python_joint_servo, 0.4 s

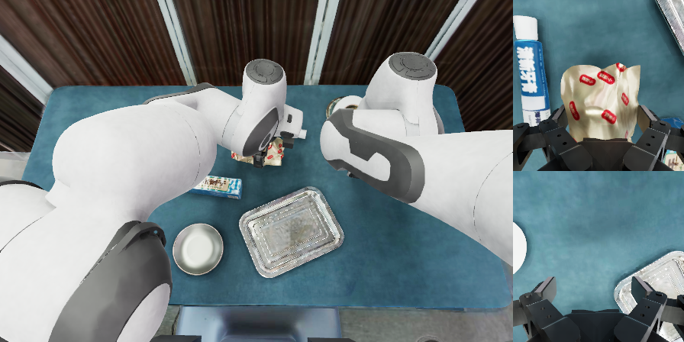R joints -5 8 5 -132 -1 140 54, 522 -250 142, 0 0 -100, -99 14 0, 85. L joints -22 32 -4 -108 5 140 27, 574 -26 72, 1 1 -100, -98 19 -1, 80. Camera 195 -28 834, 38 2 -92, 2 -100 -2
right.servo_j([-0.080, 0.143, 0.080, -2.309, -0.014, 2.446, 0.938])
right.gripper.move(0.085)
left.servo_j([-0.384, 0.551, -0.076, -1.883, 0.080, 2.438, 0.472])
left.gripper.move(0.080)

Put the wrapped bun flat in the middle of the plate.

left.servo_j([-0.378, 0.492, -0.088, -1.887, 0.059, 2.374, 0.480])
